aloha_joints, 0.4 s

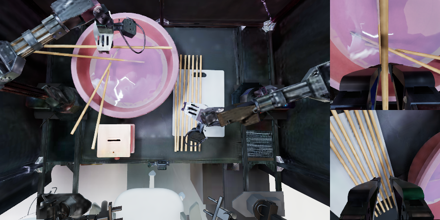R joints 19 -9 27 -19 59 -44, -54 -120 154, 19 31 -93, 29 89 36, 15. L joints 37 -1 4 1 95 34, 199 222 221, -7 12 -99, -100 -5 6, 8. Camera -123 -1 862, 9 -2 -100, 0 -100 2
[0.651, -0.025, 0.062, 0.021, 1.662, 0.594, 0.12, 0.324, -0.157, 0.464, -0.338, 1.026, -0.765, 0.23]

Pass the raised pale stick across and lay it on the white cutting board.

[0.565, 0.099, -0.194, -0.191, 1.541, 0.439, 0.00, 0.382, -0.089, 0.180, -0.629, 1.140, -0.431, 0.22]
